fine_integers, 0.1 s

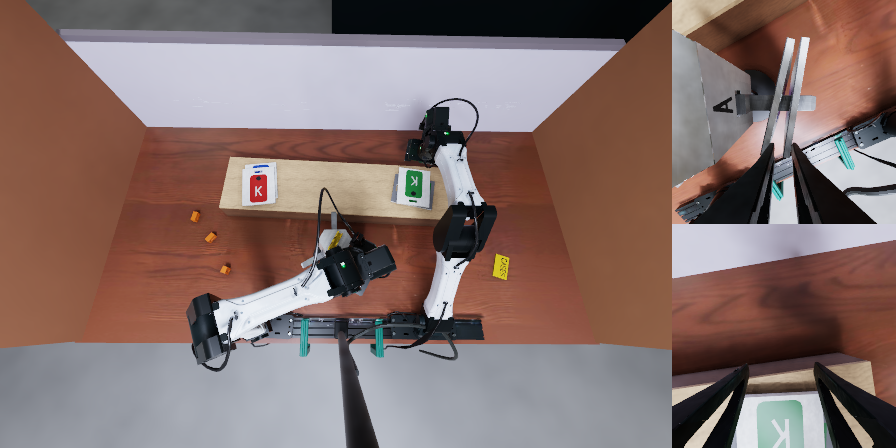R 560 -262 125, 45 -7 -89, -16 -99 0, 69. L 141 -17 183, 21 -10 -97, -47 -88 -1, 17. Camera 23 32 896, 34 -1 -94, 1 -100 1
56010,-26243,12454,30111,-2450,7257,6908,14125,-1687,18338,29785,-7499,3597,1653

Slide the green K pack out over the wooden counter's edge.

54384,-25876,10163,30434,-2198,6177,7002,15592,-2861,20697,29155,-7122,4270,1574
